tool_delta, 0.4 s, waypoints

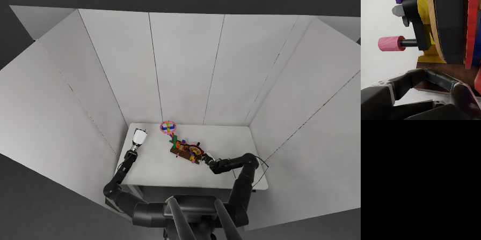R 160 1169 534, -78 62 -3, 24 34 91, 0, tips -3 146 169, -4 162 173, -9 119 109, -35 125 113, -59 129 105. L -274 996 697, -5 57 82, 56 -67 50, 30, tips 8 123 181, 8 176 179, 12 121 112, 39 124 115, 64 129 106. Camera 1200, 1 77 64, 100 -1 0

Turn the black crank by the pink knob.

R487499503501498503500t500499501i500499500m500500500r500500500 L503502500500501499506t500501500i500499500
